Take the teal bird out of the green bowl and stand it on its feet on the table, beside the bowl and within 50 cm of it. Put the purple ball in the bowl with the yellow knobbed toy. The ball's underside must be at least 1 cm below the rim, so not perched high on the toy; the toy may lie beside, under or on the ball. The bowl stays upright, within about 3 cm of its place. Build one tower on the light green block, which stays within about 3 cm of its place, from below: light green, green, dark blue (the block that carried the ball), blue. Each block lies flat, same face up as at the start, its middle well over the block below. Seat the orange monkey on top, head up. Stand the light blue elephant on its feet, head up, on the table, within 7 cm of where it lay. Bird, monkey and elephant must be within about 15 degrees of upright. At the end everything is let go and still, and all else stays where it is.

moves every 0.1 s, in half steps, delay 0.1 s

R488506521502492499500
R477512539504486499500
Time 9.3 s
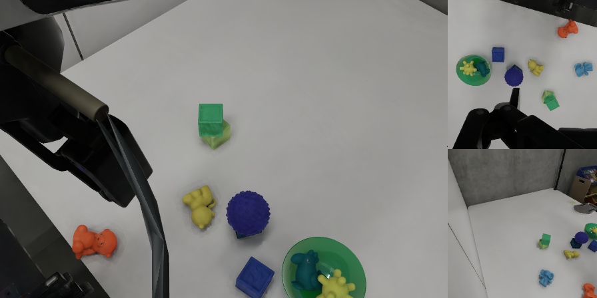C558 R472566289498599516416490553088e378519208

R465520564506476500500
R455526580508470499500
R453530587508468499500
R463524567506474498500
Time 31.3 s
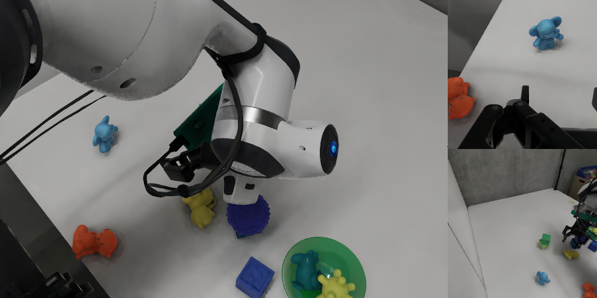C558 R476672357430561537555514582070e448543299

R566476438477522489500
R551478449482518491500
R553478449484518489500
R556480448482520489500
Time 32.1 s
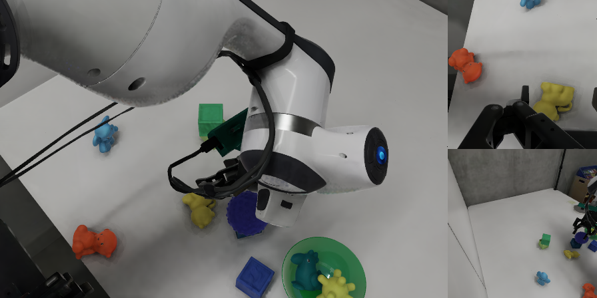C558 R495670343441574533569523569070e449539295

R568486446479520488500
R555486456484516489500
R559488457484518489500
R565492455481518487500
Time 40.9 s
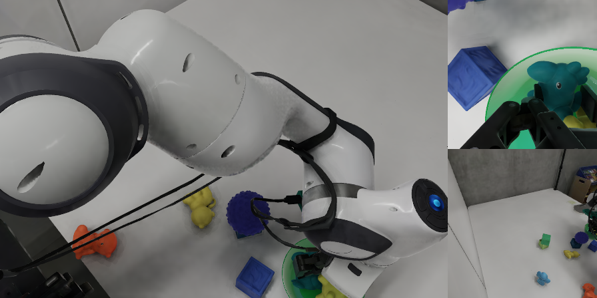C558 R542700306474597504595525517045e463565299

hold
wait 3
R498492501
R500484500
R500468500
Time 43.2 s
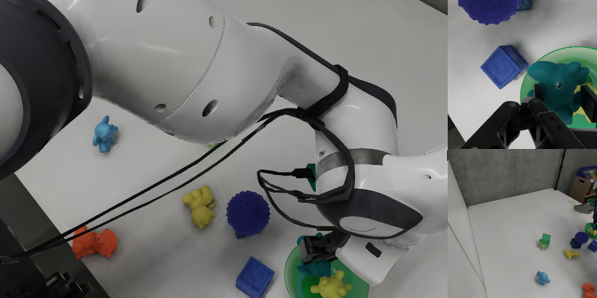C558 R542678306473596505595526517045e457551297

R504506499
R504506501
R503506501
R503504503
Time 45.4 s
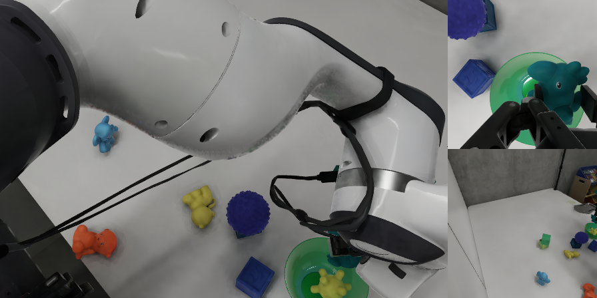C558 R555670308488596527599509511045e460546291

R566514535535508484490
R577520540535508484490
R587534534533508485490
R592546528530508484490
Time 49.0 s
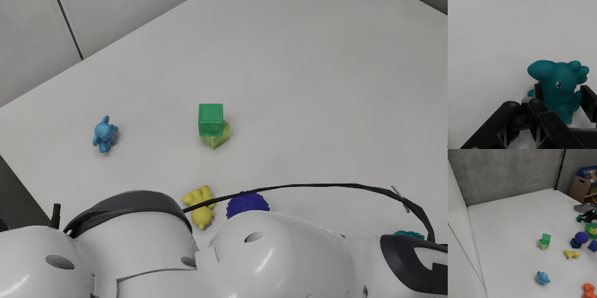C558 R596701320526557578596478484045e485592268

R497500499500500500536
R497500499500500500536
R497500499500500500528
R497500499500500500520
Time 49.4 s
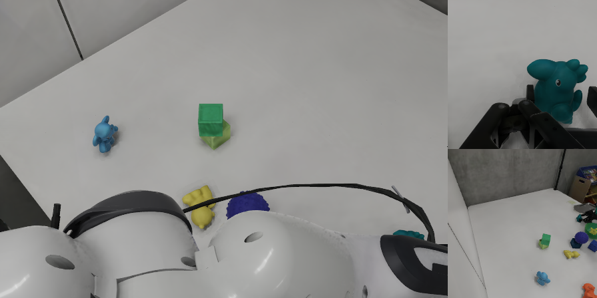C558 R596701320527557578596477484065e485592268

R497500499500500500511
hold
hold
hold
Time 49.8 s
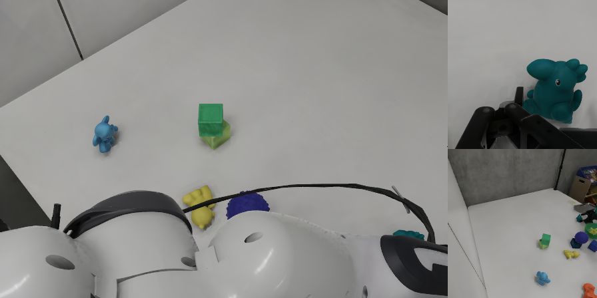C558 R596702320527557578596477484081e485591268

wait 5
R497492492
R495484485
R489472468
R483460455
R479448450499500503500
R477440451
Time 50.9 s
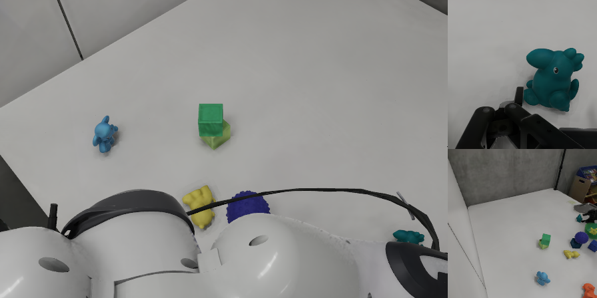C558 R595701316528558577596476483081e485589267

R487436473492502515500
R497436492485506524500
R503438516476510535500
R507442534469514540500
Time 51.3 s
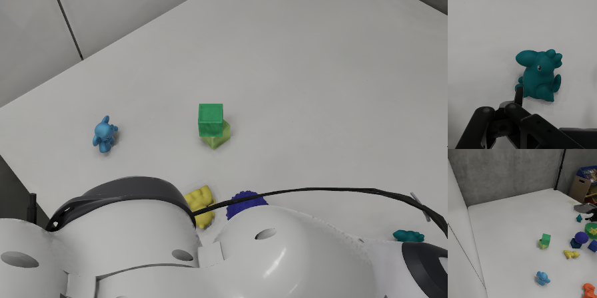C558 R596693311527561575596481481081e485581267

R497446543461516542500
R492450547459518541500
R476452548458520539500
R462452544458522537500
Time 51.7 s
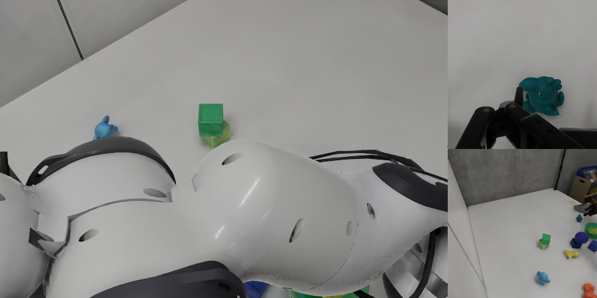C558 R595686318518576563597497477081e481576275

R446456539459524535507
R429456532462522532507
R425462523467520528506
R415462516470518525500
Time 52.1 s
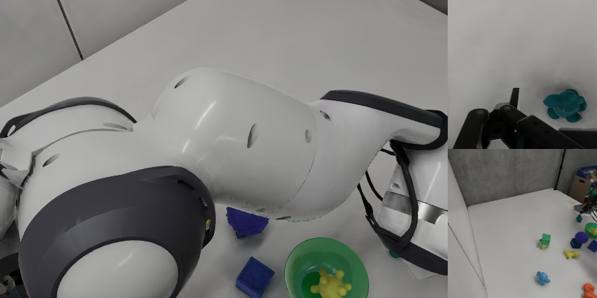C558 R589681326511588546594506467088e475571286

R406462510472518524500
R398460509474518523500
R419464504480514517500
R415464503480512515500
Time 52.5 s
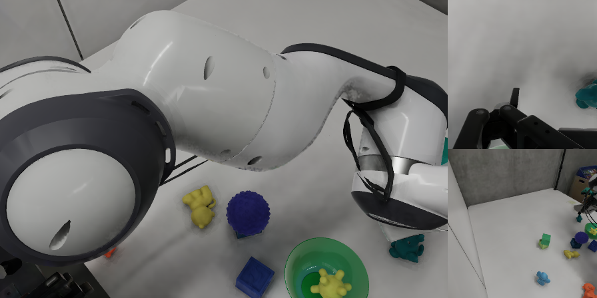C558 R580678330506593536591509460088e469566293

R408464501480514515500
R398462502478514516500e435428528
R417464502484512514500e447438518
R413462504485512511500
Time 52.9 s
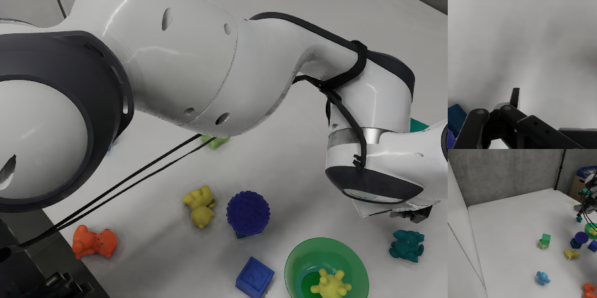C558 R567676333501597526588511454088e461559299

R413462499484514509500
R404462496482516508500
R421464497483514506500
R419464497484514503500
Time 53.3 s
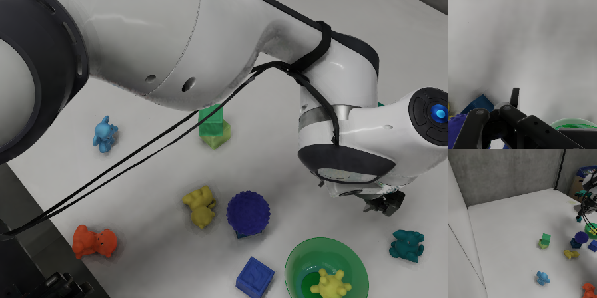C558 R555674335497598520585513449088e453553302

R414464495484516503500
R406464491482516504500
R425466491486514503500
R423466490487514500500
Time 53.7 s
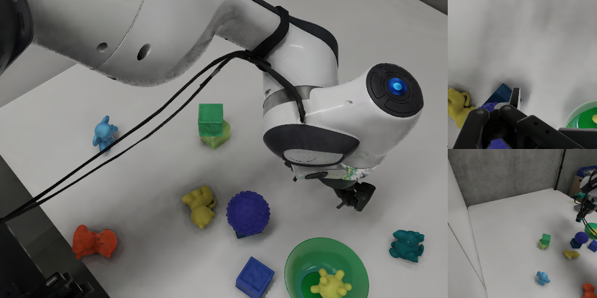C558 R543673335496599513582511444088e445548305

R420466487487516498500
R408464484487518498500
R427466489489516497500
R425466485491516497500
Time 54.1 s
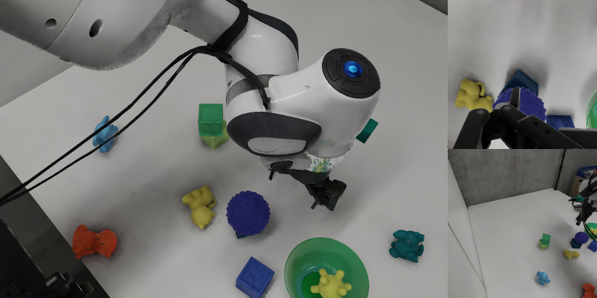C558 R533672335496600508579508439088e437544307

R432468480491516497500e444444478
R435468475492516496500
R440468478492516496500
R450466483494514496500
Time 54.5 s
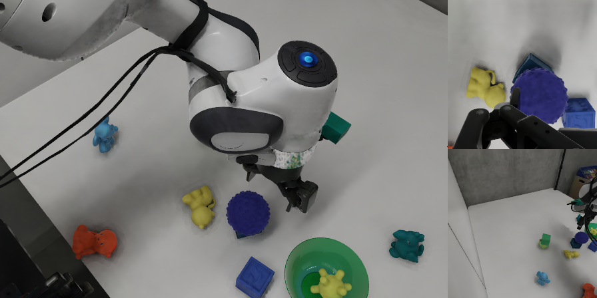C558 R522672333498600503575504434088e429540307

R467466490497510497500
R480476492499508496500
R489484493499508498500
R494490494499508498500
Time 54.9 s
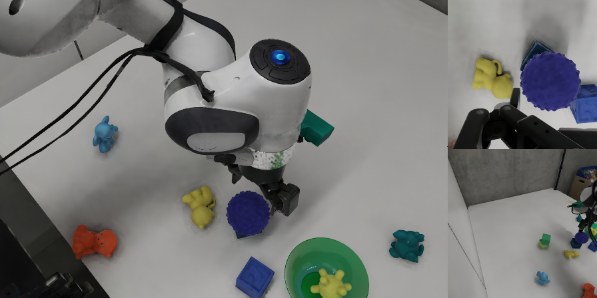C558 R515671331498600500572501431088e424536306

R495492497501506497500
R497494503501506496500
R496496508501506496500
R495496510501506497500
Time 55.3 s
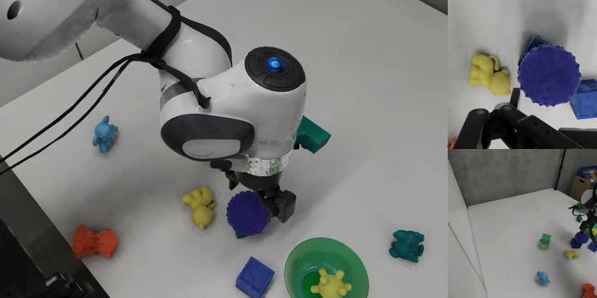C558 R514673329498600499572500430088e424536306

R499492511503506497500
R504490511503506497500
R506486511503506497500
R506486513503506497500
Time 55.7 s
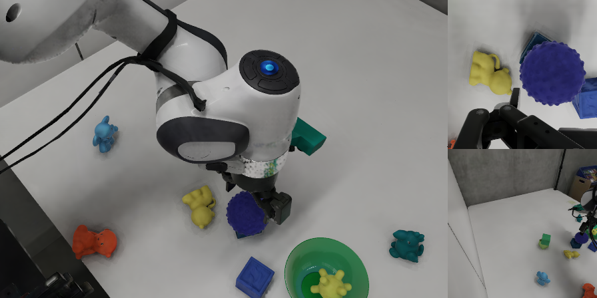C558 R513674329498600499571500430088e423536306

R506486513503506497500
R506486513503506497500
R506486511
R503486509
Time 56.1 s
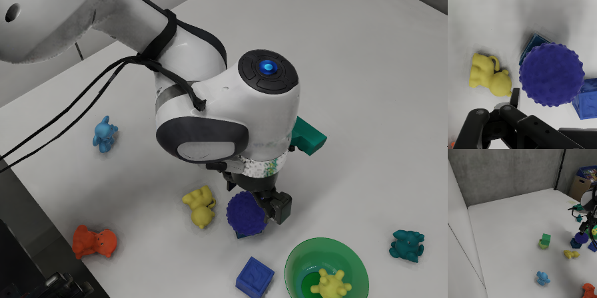C558 R513674329499600499571500429088e423536306

R503488508
R503490503
R503494501
hold
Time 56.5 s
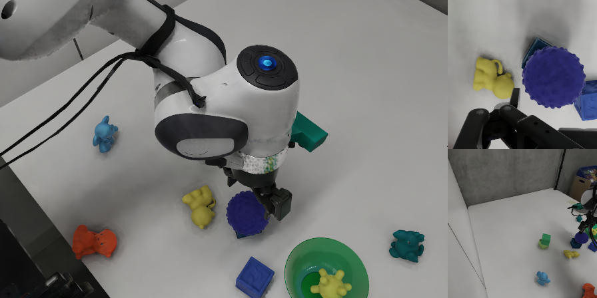C558 R513673330500600500570500428088e423536305

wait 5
R499502496
R499502496
R499502496
R499502496
hold
hold
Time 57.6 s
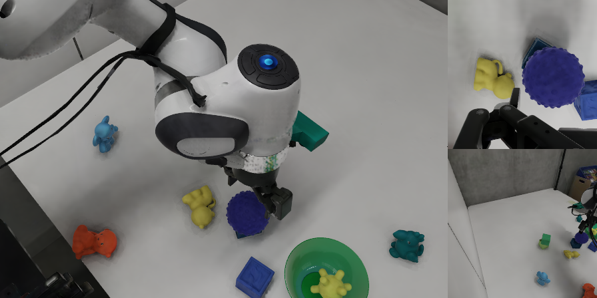C558 R513672330500600501569500428088e423535305

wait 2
R501512497
R501522497
R503538497
R502552499
R504558505
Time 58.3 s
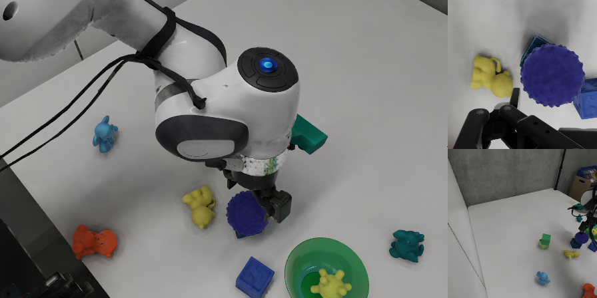C558 R513674329499600499569500428088e423537306

R511558507
R518554511
R521550514505498496500
R522538516505498496500
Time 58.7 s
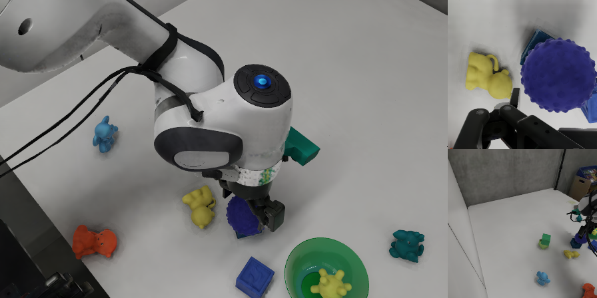C558 R511680328498600498569499428088e424540308

R520534516505498496500
R520532516505500496500
R518530515507500496500
R518528515507500496500
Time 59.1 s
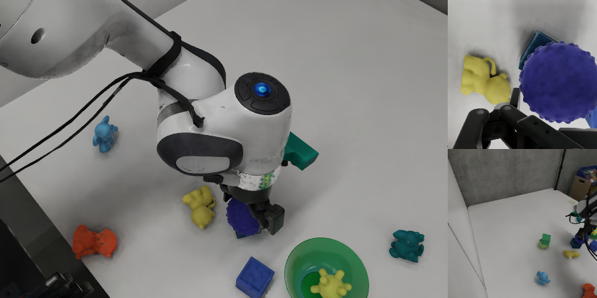C558 R511684328498600497569499428088e426543310

R517528513505498496500
R517530513505498496500
R518530515505498496500
R518526515507500496500
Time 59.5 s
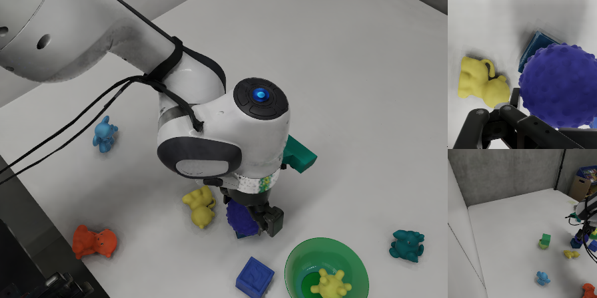C558 R511687328499600497569499428088e426545311

R518520515507500496500
R517516513508500497500
R517512513506500498500
R517512513506498498500
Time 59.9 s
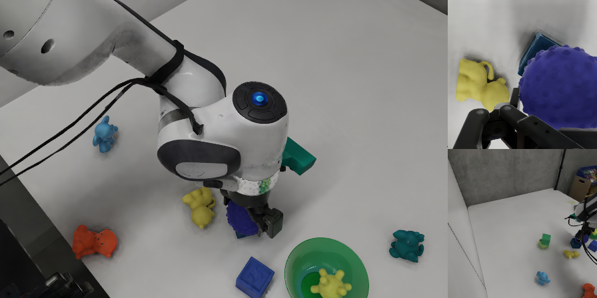C558 R512689328499600497569499428088e427546311

R514510510
R511508507
R505504503
hold
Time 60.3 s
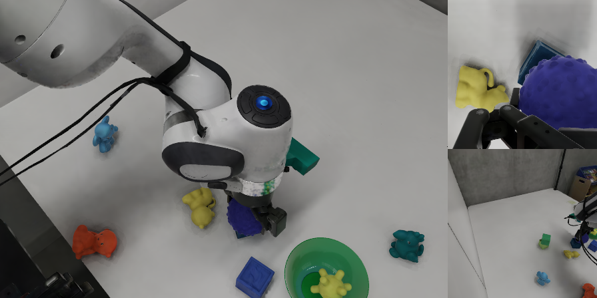C558 R513690330499600500570500428088e429547311

hold
hold
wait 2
R497498499500500500460
R497498499500500500460
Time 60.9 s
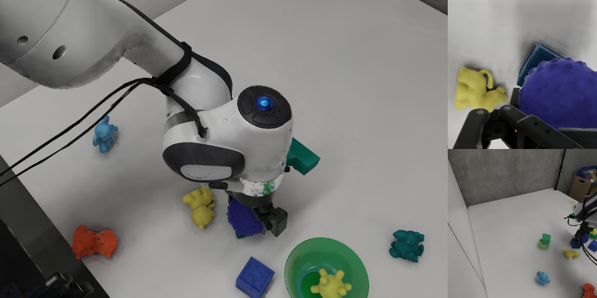C558 R514690330500600500570500429088e429547311

R497498499500500500460
R497500497500502500460
R497500497500502500460
R497500497500500500460
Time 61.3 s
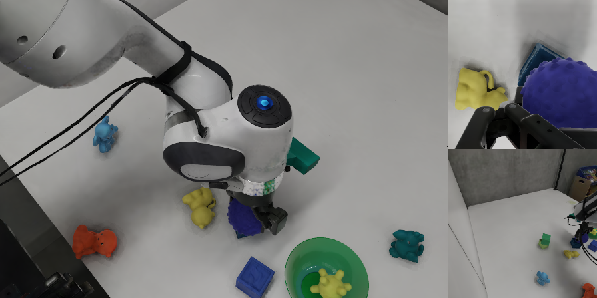C558 R514690330500600500570500428081e429547311

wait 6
R497486497
R497474497
R499442496500498500490
R501410496500494500490
R521390474501480502490
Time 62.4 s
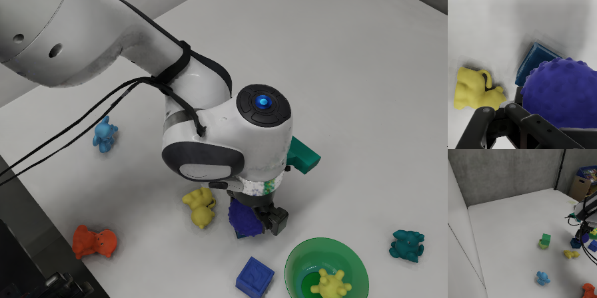C558 R515688329501600499570499429081e428546311

R534384455502466506490
R544410437503464508490
R551438426503466509490
R553464425503470509490
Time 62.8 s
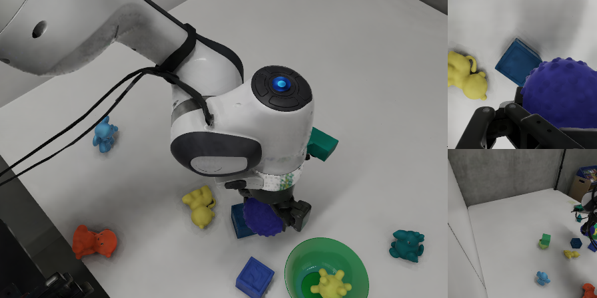C558 R522676323504600499580496440081e428539307

R534478449501480508490
R536488456501480508490
R542492461500476506490
R553496457502472506490
